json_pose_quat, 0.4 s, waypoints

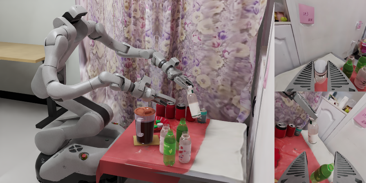R 637 -62 264, 77 46 -43, 63 -57 52, 93. L 713 125 312, 79 -51 -34, -54 -84 -1, 42. Camera 1035 -1660 930, -33 88 -34, 94 35 0
{"right": {"position": [0.637, -0.062, 0.264], "rotation": [0.021, 0.709, 0.463, 0.532], "gripper": 0.093}, "left": {"position": [0.713, 0.125, 0.312], "rotation": [0.158, 0.786, -0.233, 0.550], "gripper": 0.042}}

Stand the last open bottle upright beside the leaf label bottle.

{"right": {"position": [0.647, -0.010, 0.289], "rotation": [0.054, 0.659, 0.515, 0.545], "gripper": 0.094}, "left": {"position": [0.659, 0.055, 0.337], "rotation": [0.201, 0.709, -0.224, 0.637], "gripper": 0.027}}
